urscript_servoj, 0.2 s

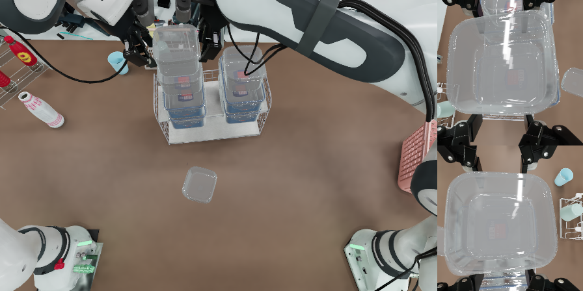R joints 55 23 -10 -65 14 105 -53, 472 52 457, 9 33 -94, 98 12 14, 57. L joints -32 -13 -2 -112 -10 118 53, 456 179 457, 17 -30 -94, -98 -13 -14, 57. Camera 1 4 909, 40 1 -91, 1 -100 0
servoj([0.9554, 0.4062, -0.1802, -1.1283, 0.2406, 1.8290, -0.9291]) # right
rq_move(90) # right
servoj([-0.5603, -0.2222, -0.0409, -1.9607, -0.1789, 2.0547, 0.9331]) # left
rq_move(89) # left

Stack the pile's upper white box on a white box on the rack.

servoj([0.9574, 0.4120, -0.1706, -1.1258, 0.2606, 1.8501, -0.9302]) # right
rq_move(92) # right
servoj([-0.5666, -0.2202, -0.0450, -1.9592, -0.1894, 2.0692, 0.9316]) # left
rq_move(90) # left
